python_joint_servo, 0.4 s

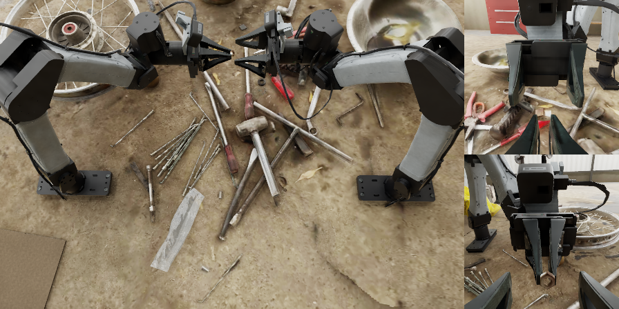R joints 41 113 59 53 -48 0, 291 -16 200, 0 100 -1, 100 0 -2, 57. L joints -41 112 58 52 48 0, 294 21 187, 2 -100 -3, -100 -2 3, 12. Camera -141 -11 767, 29 2 -96, 2 -100 -1
right.servo_j([0.721, 1.966, 1.022, 0.918, -0.842, 0.002])
right.gripper.move(0.057)
left.servo_j([-0.718, 1.951, 1.006, 0.901, 0.837, 0.001])
left.gripper.move(0.012)

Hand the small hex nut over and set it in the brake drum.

right.servo_j([0.701, 1.866, 0.941, 0.821, -0.866, -0.084])
left.servo_j([-0.585, 1.721, 0.841, 0.740, 0.850, 0.134])
left.gripper.move(0.009)
